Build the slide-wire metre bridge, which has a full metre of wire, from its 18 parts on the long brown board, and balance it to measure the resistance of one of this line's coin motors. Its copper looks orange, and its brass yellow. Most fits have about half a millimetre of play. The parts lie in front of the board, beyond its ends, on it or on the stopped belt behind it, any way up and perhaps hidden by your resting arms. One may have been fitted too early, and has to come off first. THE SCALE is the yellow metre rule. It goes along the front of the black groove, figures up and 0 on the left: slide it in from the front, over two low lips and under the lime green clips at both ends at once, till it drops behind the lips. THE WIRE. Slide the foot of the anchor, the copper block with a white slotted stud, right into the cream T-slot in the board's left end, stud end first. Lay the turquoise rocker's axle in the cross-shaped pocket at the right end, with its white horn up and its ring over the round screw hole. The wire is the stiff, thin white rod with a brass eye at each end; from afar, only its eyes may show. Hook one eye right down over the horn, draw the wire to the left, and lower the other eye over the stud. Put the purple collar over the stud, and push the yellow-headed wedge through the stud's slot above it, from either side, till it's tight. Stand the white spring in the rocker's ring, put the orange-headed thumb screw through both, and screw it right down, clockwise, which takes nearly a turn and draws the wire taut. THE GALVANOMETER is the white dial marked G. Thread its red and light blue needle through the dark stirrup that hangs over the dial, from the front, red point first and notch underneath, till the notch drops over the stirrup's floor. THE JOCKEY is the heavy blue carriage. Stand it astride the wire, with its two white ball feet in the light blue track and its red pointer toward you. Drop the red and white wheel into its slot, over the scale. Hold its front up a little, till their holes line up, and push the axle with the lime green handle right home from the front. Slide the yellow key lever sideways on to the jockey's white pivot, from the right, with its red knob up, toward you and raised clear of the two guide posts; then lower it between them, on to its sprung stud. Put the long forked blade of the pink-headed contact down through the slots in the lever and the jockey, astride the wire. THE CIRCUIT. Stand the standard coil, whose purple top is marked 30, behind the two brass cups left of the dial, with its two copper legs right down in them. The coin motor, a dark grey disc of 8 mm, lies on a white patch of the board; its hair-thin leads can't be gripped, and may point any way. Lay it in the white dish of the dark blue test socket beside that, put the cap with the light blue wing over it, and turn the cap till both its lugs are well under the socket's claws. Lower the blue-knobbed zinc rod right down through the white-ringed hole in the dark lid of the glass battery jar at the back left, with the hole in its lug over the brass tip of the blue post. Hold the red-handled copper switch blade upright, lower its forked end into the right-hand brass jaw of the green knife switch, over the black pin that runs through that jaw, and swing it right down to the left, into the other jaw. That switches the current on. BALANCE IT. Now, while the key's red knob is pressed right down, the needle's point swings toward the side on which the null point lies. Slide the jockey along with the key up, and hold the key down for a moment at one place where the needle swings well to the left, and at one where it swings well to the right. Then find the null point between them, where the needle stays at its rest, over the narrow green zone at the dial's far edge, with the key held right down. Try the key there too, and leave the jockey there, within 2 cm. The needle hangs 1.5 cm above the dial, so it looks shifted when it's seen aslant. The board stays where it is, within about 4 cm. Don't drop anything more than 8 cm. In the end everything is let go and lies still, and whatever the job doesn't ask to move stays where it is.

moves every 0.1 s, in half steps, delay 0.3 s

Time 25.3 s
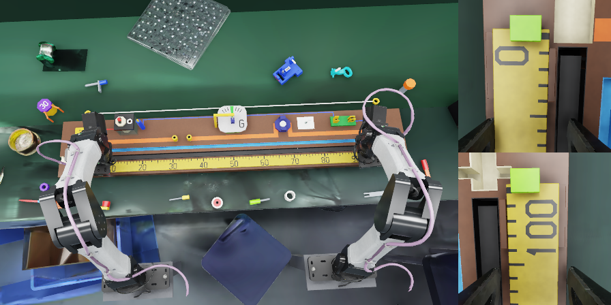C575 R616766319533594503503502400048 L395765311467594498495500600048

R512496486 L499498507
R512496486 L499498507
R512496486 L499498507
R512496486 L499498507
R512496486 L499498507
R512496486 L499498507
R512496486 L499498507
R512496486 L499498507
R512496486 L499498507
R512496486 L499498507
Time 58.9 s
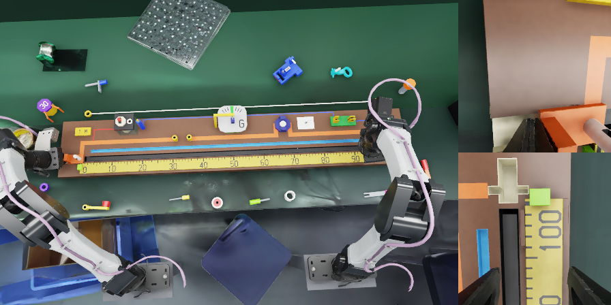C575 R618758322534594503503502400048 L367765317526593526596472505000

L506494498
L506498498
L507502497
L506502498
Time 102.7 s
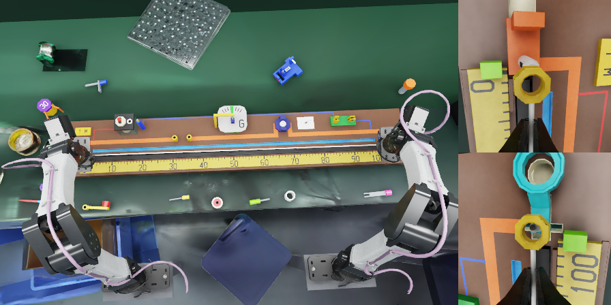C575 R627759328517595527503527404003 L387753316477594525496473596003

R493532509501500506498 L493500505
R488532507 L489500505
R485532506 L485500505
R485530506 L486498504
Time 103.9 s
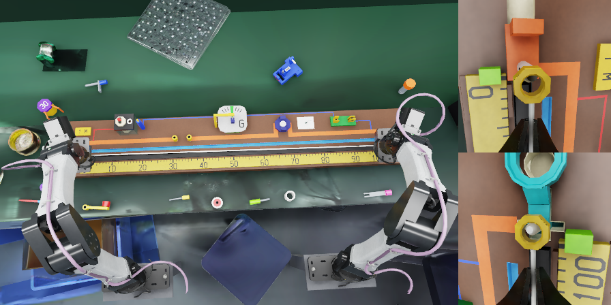C575 R626762329516595528502528404003 L386753317476593526496472596003

R498502496 L496500506
L498500505
L498500505
L498500505
L497500503
L497500503
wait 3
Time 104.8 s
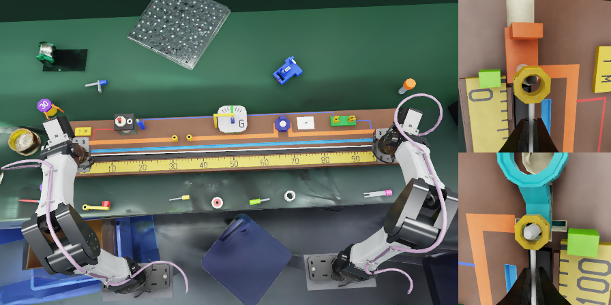C575 R625764329516595528502528404003 L386753317475593526496472596003

R499500498499500498498 L499508503
L497516503499500498498
L499516503
L498522501
R500500500500500496498 L499522498
L500526496
R501500502 L499530494497500497498
L500528496
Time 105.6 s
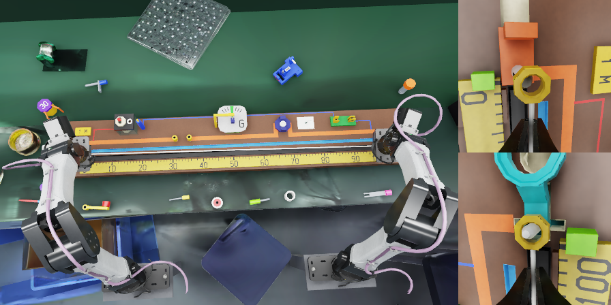C575 R625764329516595528501528404003 L386754318476593527497471596003

L501522497
L501516497
L501512497
L501512497
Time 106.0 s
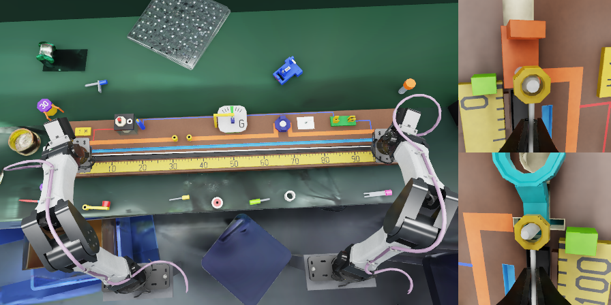C575 R625764329516595527502527404003 L385756317476593527496471596003

L501512497
L501510497
L501508497
L501504497
hold
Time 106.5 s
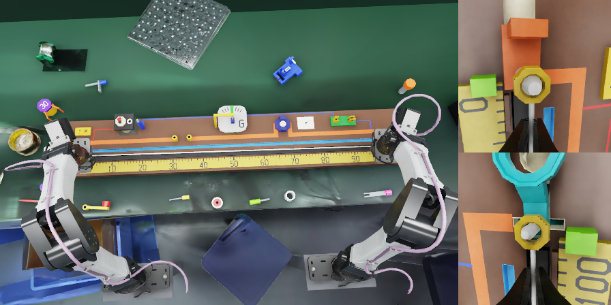C575 R625764329517595527502527404003 L385758317477594527496472596003

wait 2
R502500499499498498498 L501510497
L502516499499500498498
L502520499
R500500500500500496498 L500520500
R500500500 L500518500499500498498
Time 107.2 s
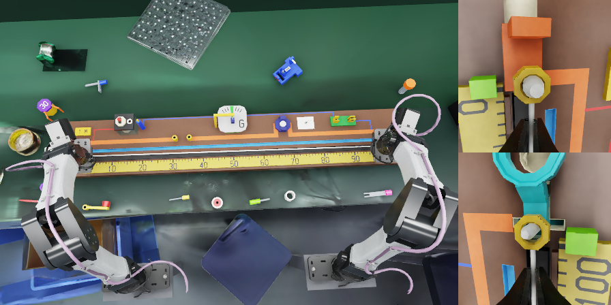C575 R625764329517595527502527404003 L385759317477594527496472596003

L500518500
L500514500
L500508500
hold
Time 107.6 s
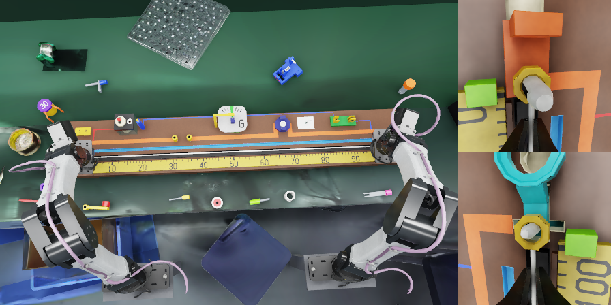C575 R625765329518594527502527404003 L385762317478594526496472596003

hold
hold
R500498500500500500514 L500502500500500500514
R499498503500500500512 L500500500500500500512
R499498503500498500509 L500500500500500500509
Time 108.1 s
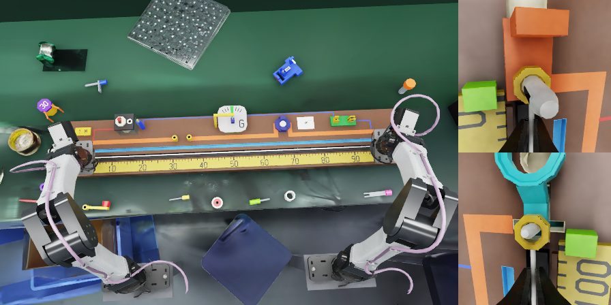C575 R625765329519594527503528404003 L386763317479594526496472596003

R501494506 L503498497
R501454506501494497500 L504458494
R501414506501494497500 L503418492
R501416506502494499500 L502420495
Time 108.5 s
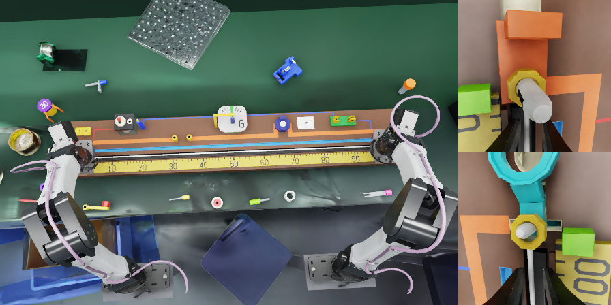C575 R625765328519594527500528404014 L385763318478594528496471596014

R502430510506494498500 L499426503
R502458510506494498500 L501450497
R501478506501494497500 L502468495
R503480512504494498500 L501470497
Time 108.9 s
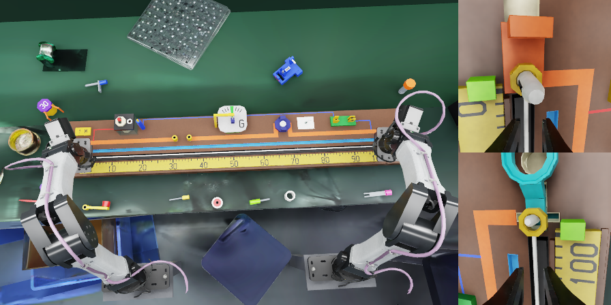C575 R625758328518595526500527404014 L385758318479594526496473596014

R505478515506494498500 L498468501
R505478517507494497500 L497468503
R505482515506496498500 L496472506505500502500
R502488510 L498484505
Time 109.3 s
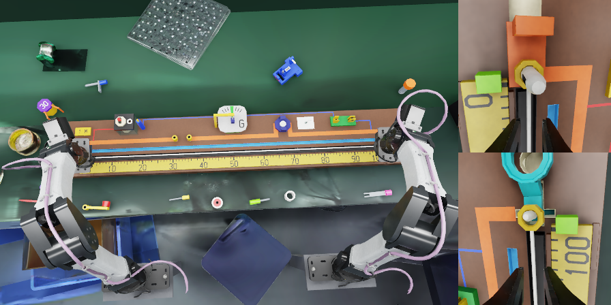C575 R624757327518595525500525403014 L386757316480595524495475597014

R501492506
R499496503 L502504499
L500506500
L500504500
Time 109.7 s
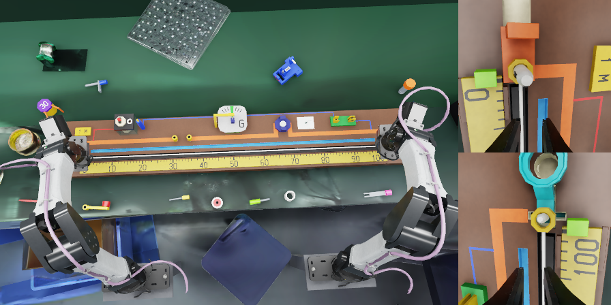C575 R625755329519595527502527404014 L385753317479594527496472596014

L500504500
L500504500
L500504500
L500504500
L500504500
L500504500
L496474491497502499532
L493442483496504500532
L472430471488512498518
L454430459481522497500
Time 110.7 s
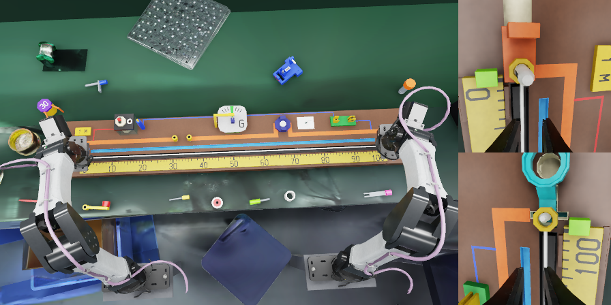C575 R625754329518594527502527404014 L386753317479594526496472596021

L457450455479524496500
L457476445475528491500
L459502441470532487500
L459514446469532483500
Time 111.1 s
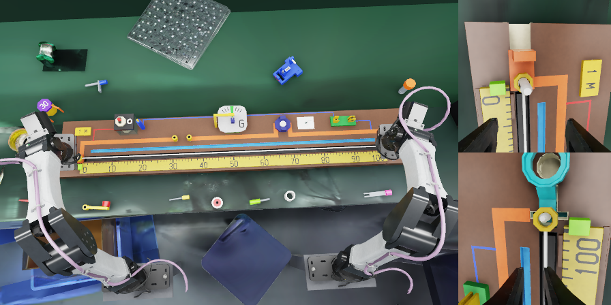C575 R625754329518594527502527404014 L378743315478595524498475597046

L450522445471534482500
L451524447474536481500
L456524449476536480500
L455536452480534478500
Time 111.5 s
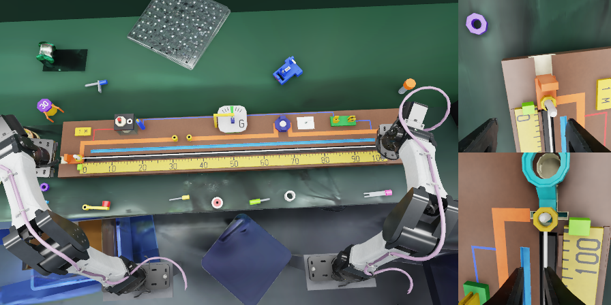C575 R625754329518594527502527404014 L369738308482597518506483598046

L456548458482534477500
L460556463484532479500
L471566473488526481500
L484568483491522484500
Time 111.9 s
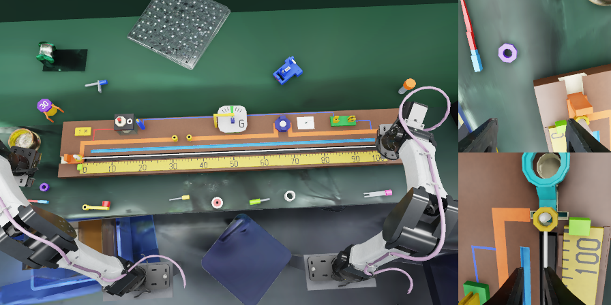C575 R625754329518594527502527404014 L357741300490599509518493598046

L492564492494518487500
L495558498497514488500
L496548500499510492500
L499544498499506494500
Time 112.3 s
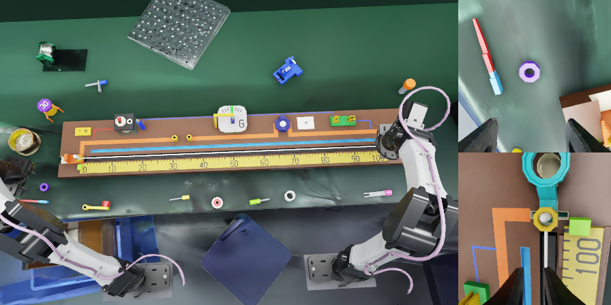C575 R625754329518594528502528404014 L350749295497600503527498596046

L504542498499506494500
L510546498499504492500
L510546498499504492500
L510546498499504492500
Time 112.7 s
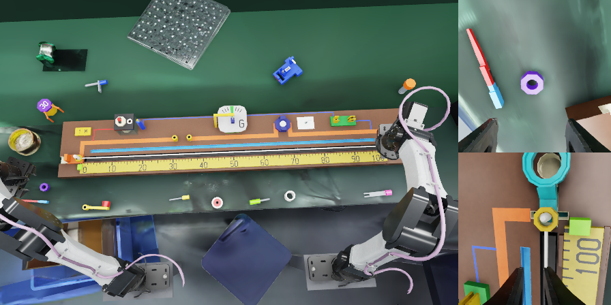C575 R625754329518594528502528404014 L348753295498600503531498595046

L509546496498504490500
L511546495498502490500
L511542495498502490500
L513536494496502491500
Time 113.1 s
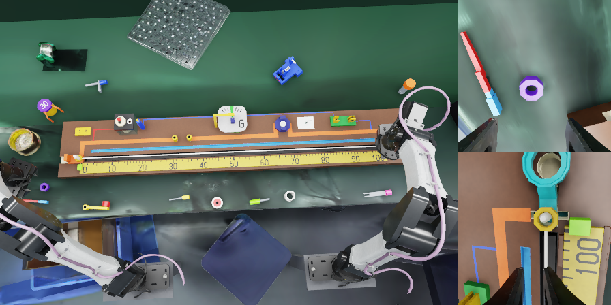C575 R625754329518594528502528404014 L348756295498600504532497595046

L514530496496502491500
L514528496496502491500
L514528496497502493500
L514528496497502493500
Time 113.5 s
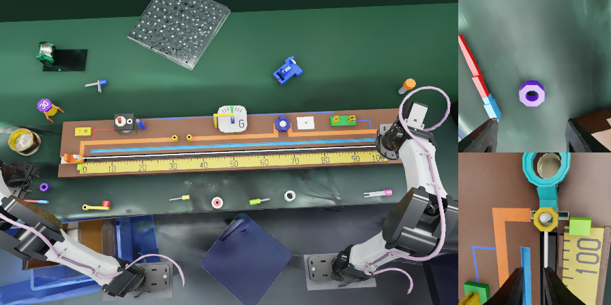C575 R625754329518594528502528404014 L347758295498600504531497595046

L514524496497502493500
L510516498499502494500
L504506500
hold
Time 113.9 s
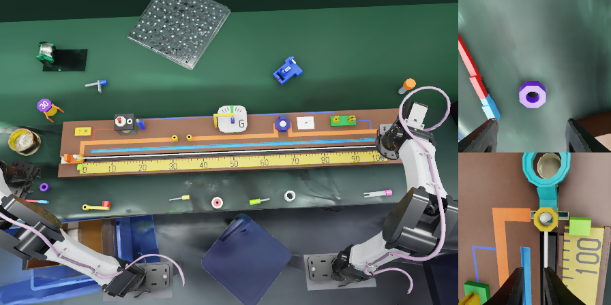C575 R625754329518594528502528404014 L348760295499600503532497595046

hold
hold
hold
L499520498
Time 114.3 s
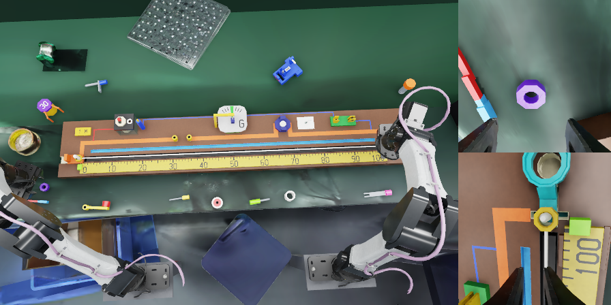C575 R625754329518594528502528404014 L349762294502600503532497595046

L501540497499496503500
L499556498
L496560502
L490542507
L490520507
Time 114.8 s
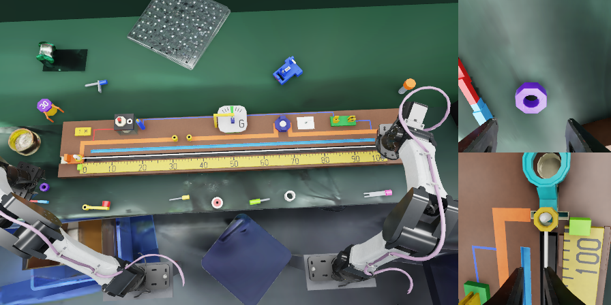C575 R625754329518594528502528404014 L350764294502600503532497595046

L490504507
L492498506
L494498502
L496498502
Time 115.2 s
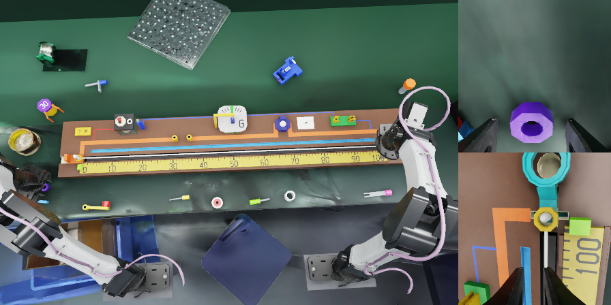C575 R625754329518594528502528404014 L350772294503600502532497595046

hold
hold
hold
L497498499500500500460
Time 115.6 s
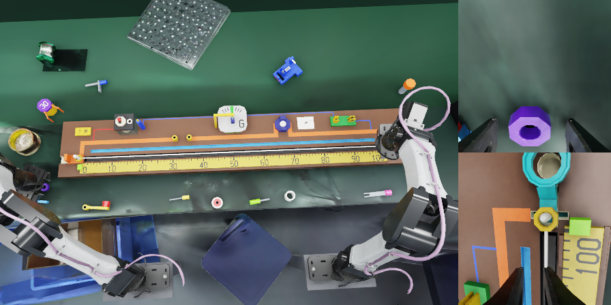C575 R625754329518594528502528404014 L350772294502600503532497595046

L497498499500500500460
L498498501500502500475
L498498501500502500476
L498498501500502500476
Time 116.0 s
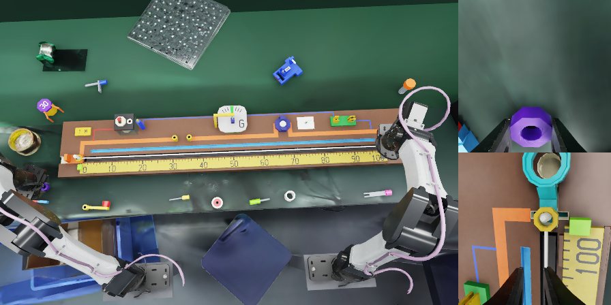C575 R625754329518594528502528404014 L350772294502600503531497595026

L498498501500502500476
L497468503
L499438503
L498444501
L505460496
L509474492
L508478494
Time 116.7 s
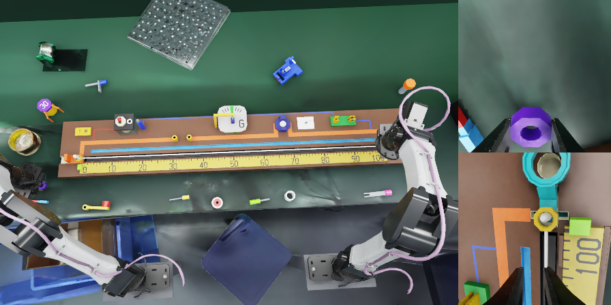C575 R625754329518594528502528404014 L348768295501600503531496595025

L503478497
L501478497
L500478500
L498480501
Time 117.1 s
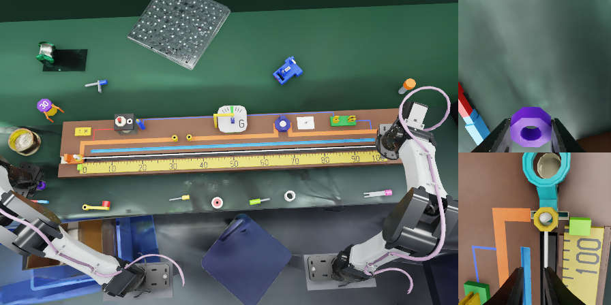C575 R625754329518594528502528404014 L349767295503600502531497595025

L498484501
L498490501
hold
hold
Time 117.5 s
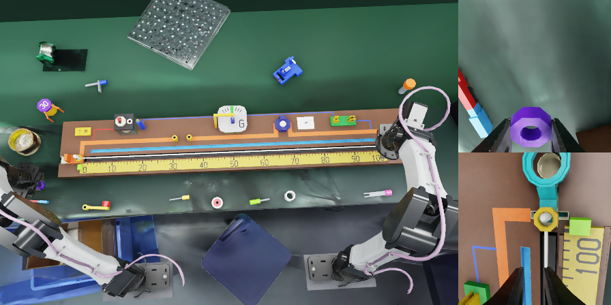C575 R625754329518594528502528404014 L349765294502600503531497595025

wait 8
L512468503500496500490
L524430505500492500490
L548404525501482502490
L565386546503474503490
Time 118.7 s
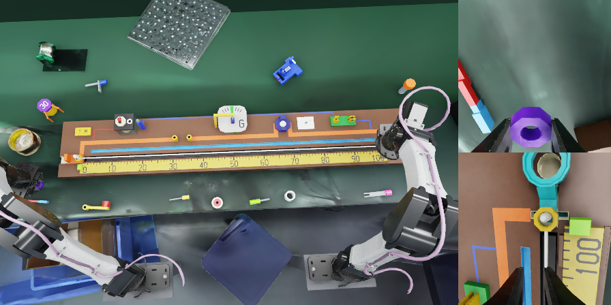C575 R625754329518594528502528404014 L349764295502600503532497595025

L579412562501468502490
L583450560499466498490
L578482554496462495490
L551498528496468495490
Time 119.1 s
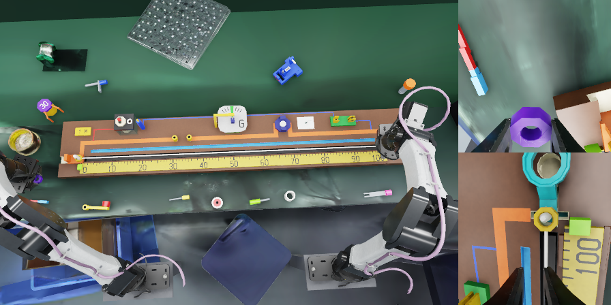C575 R625754329518594528502528404014 L355751299500600504526496596025

L548496531497468497490
L547498534499470498490
L549498538499470498490
L549500538499474498490
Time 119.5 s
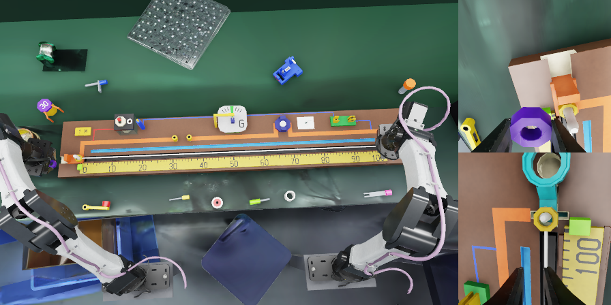C575 R625754329518594528502528404014 L367747308501600504515496599025

L539508529499478498490
L527518521497480499490
L519524514497484499490
L516528513497486499490
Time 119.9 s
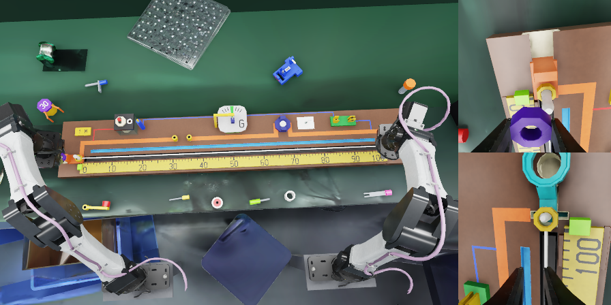C575 R625754329518594528502528404014 L374746314501600504505496600025

L516532511497490497490
L511536506495492498490
L509540501495494498490
L508546499494494496490
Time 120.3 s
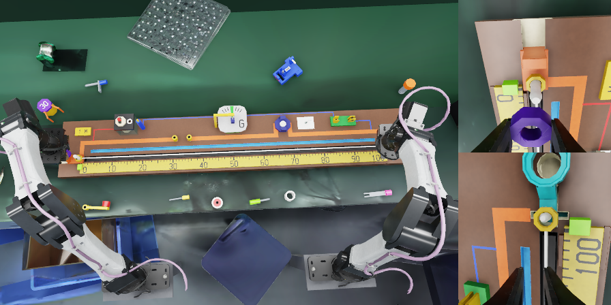C575 R625754329518594528502528404014 L377746316500600505499495600025

L506544498494496496490
L504536500495496498490
L504532500495498498490
L506532498494498496490
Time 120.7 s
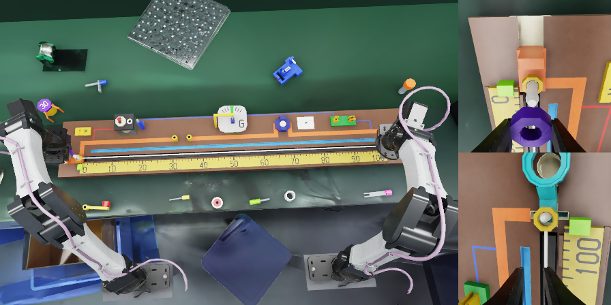C575 R625754329518594528502528404014 L377748317500600505497495600025

L507530497494498496490
L507530497492498497490
L507528497494498496490
L506522498495498498490
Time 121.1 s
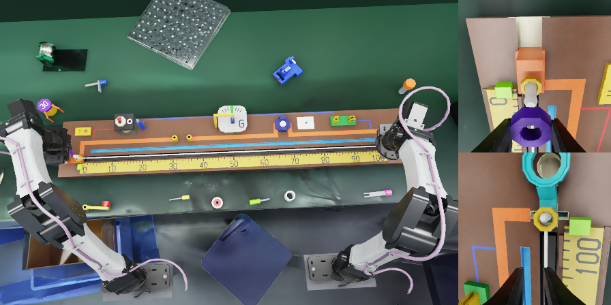C575 R625754329518594528502528404014 L377749317500600506497494600025

L501510497
hold
hold
hold
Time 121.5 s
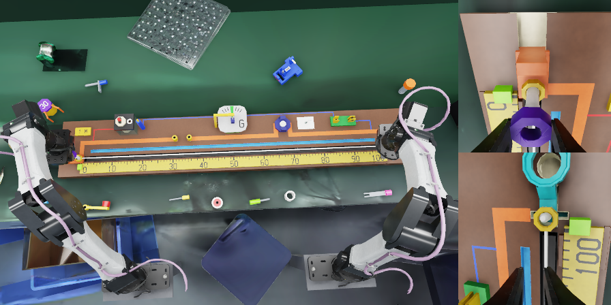C575 R625754329518594528502528404014 L378752317501600503496497600025

L500500500
L503504501
L503508501
L502510499
L500510500
L498512501
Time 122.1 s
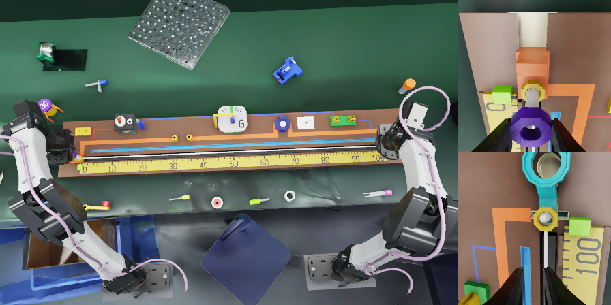C575 R625754329518594528502528404014 L378753317501600503495497600025

L498512501
L499514498
L499512498
L499510498
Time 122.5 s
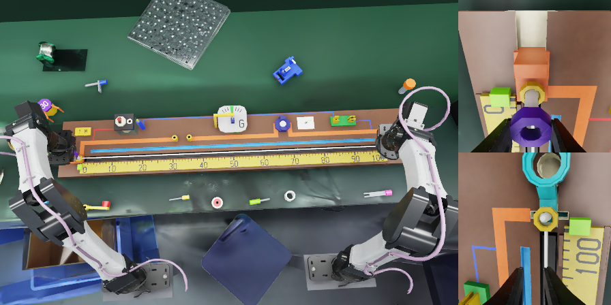C575 R625754329518594528502528404014 L378754317501600503495497600025

L499506498
L499504498
L499504498
hold
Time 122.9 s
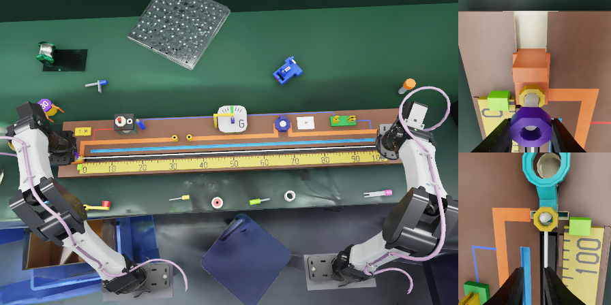C575 R625754329518594528502528404014 L378755317501600504495496600025

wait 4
L500510500
L499516498
L499522498
L498522501
L498520501
L498518501
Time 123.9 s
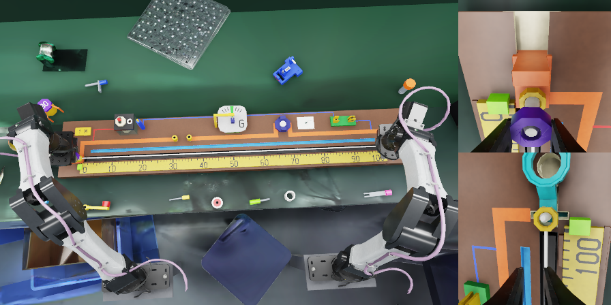C575 R625754329518594528502528404014 L378757317501600503495497600025

L498516501
L498510501
L498504501
hold
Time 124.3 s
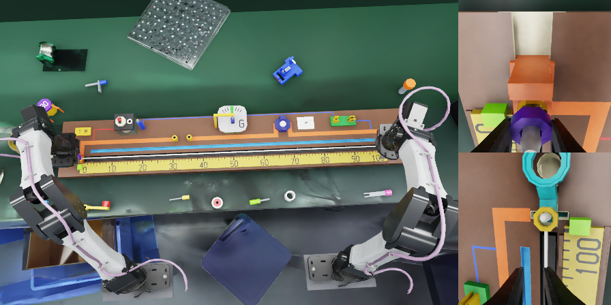C575 R625754329518594528502528404014 L378760317501600503495497600025

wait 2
L500500500500500500524
L500500500500500500524
L500498500500500500521
L500496500
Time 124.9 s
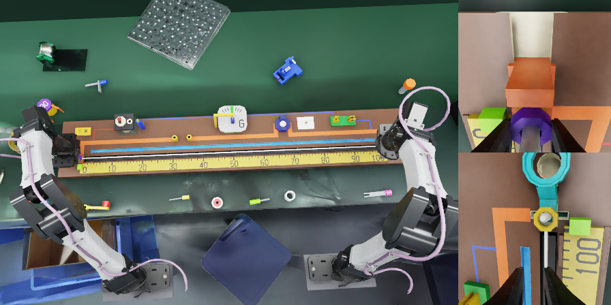C575 R625754329518594528502528404014 L378761317501600503495497600026

L503484497
L504474494
L503448497
L500424500
L498428505
